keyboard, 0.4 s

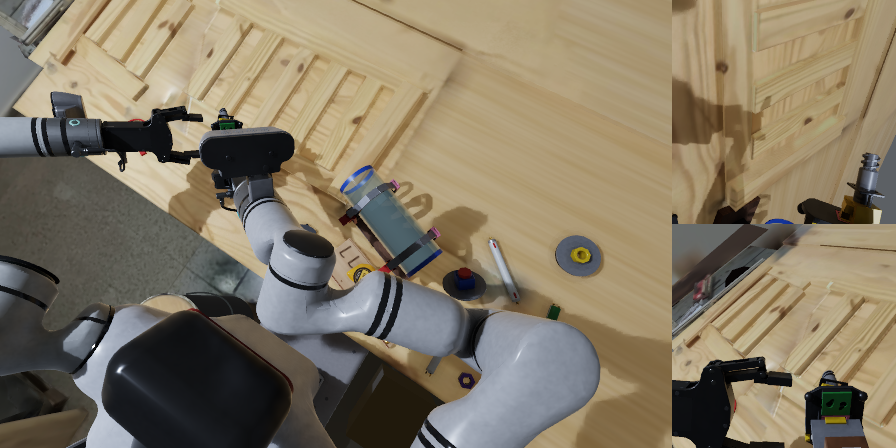R -216 517 209, -47 65 60, 88 40 26, 29. L -306 534 272, 84 50 21, 26 -72 64, 64. Camera 763, -10 97 20, 99 10 0

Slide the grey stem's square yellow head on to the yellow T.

R> x29 L> d5 f6 w6 k2 j2 x1
